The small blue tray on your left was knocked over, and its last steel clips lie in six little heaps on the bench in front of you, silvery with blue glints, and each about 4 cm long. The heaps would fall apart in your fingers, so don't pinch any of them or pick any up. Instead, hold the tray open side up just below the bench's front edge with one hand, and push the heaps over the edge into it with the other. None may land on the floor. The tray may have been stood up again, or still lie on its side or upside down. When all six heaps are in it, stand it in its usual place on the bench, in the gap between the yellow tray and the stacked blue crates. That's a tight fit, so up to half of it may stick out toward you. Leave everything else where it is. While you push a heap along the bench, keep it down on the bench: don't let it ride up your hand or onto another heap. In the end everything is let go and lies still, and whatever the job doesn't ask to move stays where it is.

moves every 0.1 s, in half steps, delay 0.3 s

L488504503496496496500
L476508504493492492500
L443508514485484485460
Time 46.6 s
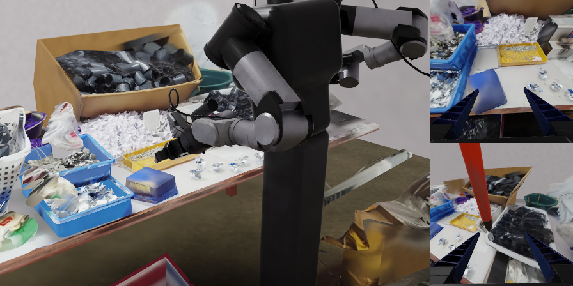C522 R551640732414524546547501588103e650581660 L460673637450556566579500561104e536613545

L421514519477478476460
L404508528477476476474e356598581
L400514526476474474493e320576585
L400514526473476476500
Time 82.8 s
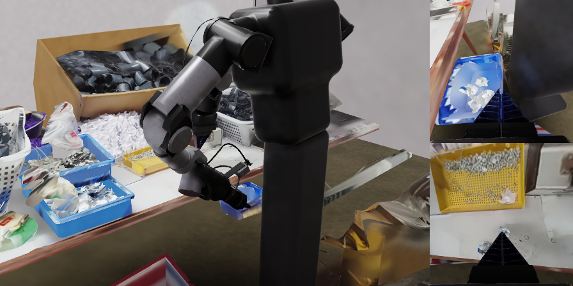C522 R479691689472595511578516561000e553615716 L525718639565561546554506416005e464621569

R510550495498500500500 L492498493
R517530487 L498502496
R524514471496498496500e515518487
R537508456494498494500
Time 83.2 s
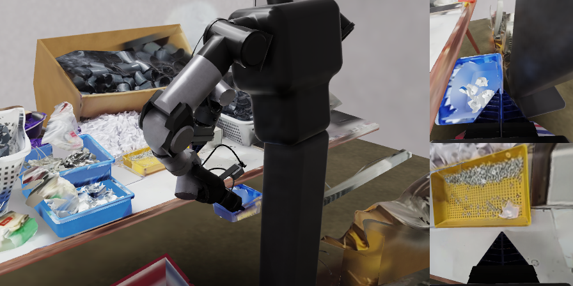C522 R475701694462591515577522560000e556618714 L521718635563561549558505419005e465620564

R539502450494498496500
R539502450494498496500
R541504453494498494500
R541502453494498494500
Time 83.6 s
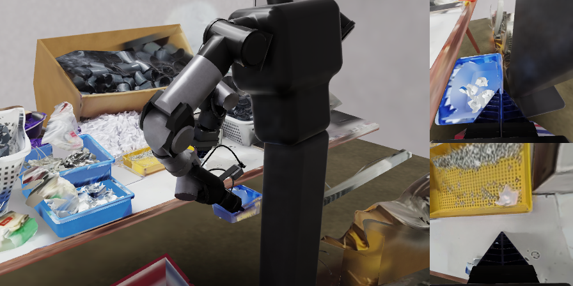C522 R480703688465593512577521560000e559621712 L520718634563561549558505419005e465619564

R539502450494498496500
R539502450492498495500
R541502451492498495500
R541502451494498494500e523522479
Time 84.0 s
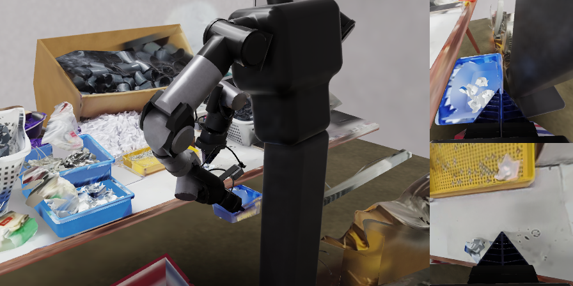C522 R488703678468594508577521560000e562624711 L520718634563561549558505419005e465620564

R543504453494498494500e522522477
R539500450492498495500
R541502453494498496500
R541502451494498496500
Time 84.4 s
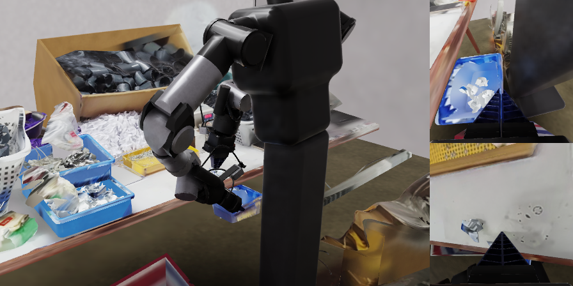C522 R496704668471596503577521560000e565627708 L520718634563561549558505419005e465620564

R535498458494498496500
R526494470496498496500
R509466487
R496440498
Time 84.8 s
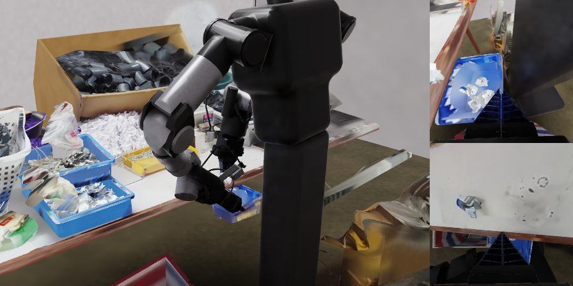C522 R503703659474596499577522560000e568629706 L520718634563561549558505419005e465620564

R453442513494500498500
R427460519490498495500
R404474532492500493500
R398482531491500491500
